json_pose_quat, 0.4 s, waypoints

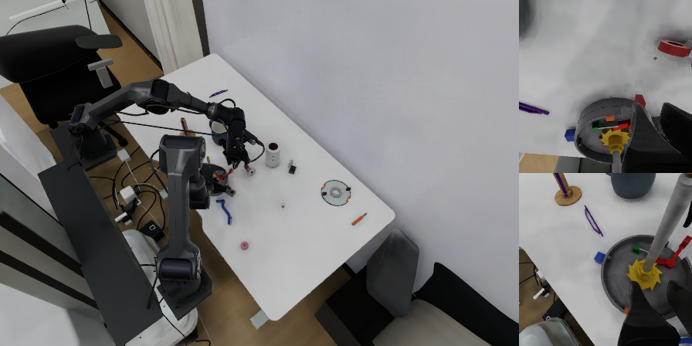R 249 -3 77, 44 59 -68, 72 -68 -12, 30. L 368 8 62, -16 -3 -99, 15 -99 1, 21. Camera -2 -611 1095, 34 43 -84, 78 -62 0
{"right": {"position": [0.249, -0.003, 0.077], "rotation": [0.208, -0.852, -0.340, -0.340], "gripper": 0.030}, "left": {"position": [0.368, 0.008, 0.062], "rotation": [0.009, 0.994, 0.074, -0.083], "gripper": 0.021}}

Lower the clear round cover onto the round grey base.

{"right": {"position": [0.238, -0.075, 0.111], "rotation": [0.197, -0.956, -0.156, -0.153], "gripper": 0.029}, "left": {"position": [0.370, 0.009, 0.071], "rotation": [0.005, 0.994, 0.073, -0.084], "gripper": 0.022}}
